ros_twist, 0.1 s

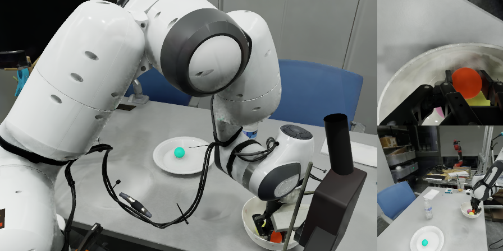R 474 -270 33, 0 0 -100, -67 74 0, 40. Camera -172 -401 780, 72 45 -53, 53 -85 0

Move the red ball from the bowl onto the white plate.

twist: {linear: {x: -0.022, y: 0.013, z: 0.039}, angular: {x: 0.00, y: 0.00, z: 0.00}}
gripper: {position: 0.039}
